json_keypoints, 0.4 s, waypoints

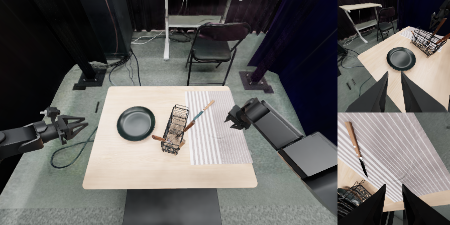R 508 -274 93, 8 23 -97, -67 -71 -22, 35. L 459 370 203, 59 -66 -47, -74 -67 0, 28. Base. Camera 217 25 701, 50 0 -87, 0 -100 0
{"right": {"points": [498.3, -300.7, 209.9, 526.4, -254.0, 99.5, 489.1, -293.1, 87.3]}, "left": {"points": [388.0, 448.6, 258.9, 441.3, 353.6, 203.0, 477.0, 386.1, 202.8]}, "base": [0.0, 0.0, 0.000]}

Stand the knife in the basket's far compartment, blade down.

{"right": {"points": [498.3, -300.8, 210.7, 526.8, -253.9, 100.3, 488.8, -293.9, 88.0]}, "left": {"points": [386.5, 448.4, 257.3, 440.2, 352.8, 202.7, 476.0, 385.6, 202.0]}, "base": [19.5, 1.1, 0.000]}
